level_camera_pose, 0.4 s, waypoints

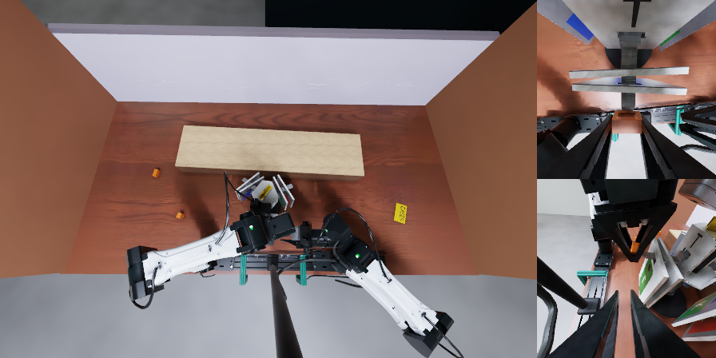R 66 738 55, -93 37 5, 3 -6 100, 16. L -19 722 77, 2 98 18, 99 0 -13, 32. Camera 896, 1 94 34, 100 -1 0
R516685264407537505503494600016 L495681269502598518599500487032

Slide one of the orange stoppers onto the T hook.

R516685264407537504503494600016 L496680269503598517599500486017
